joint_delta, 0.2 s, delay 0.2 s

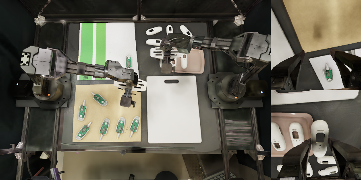R joints -26 11 20 1 60 -114, 158 -133 62, -2 -2 -100, 2 100 -2, 36. L joints -1 19 5 1 65 98, 4 37 66, 0 0 -100, 16 99 0, 56. Camera -218 16 986, 22 0 -98, 0 -100 0

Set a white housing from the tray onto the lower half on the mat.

R560671211502604546494 L339547424499531410501
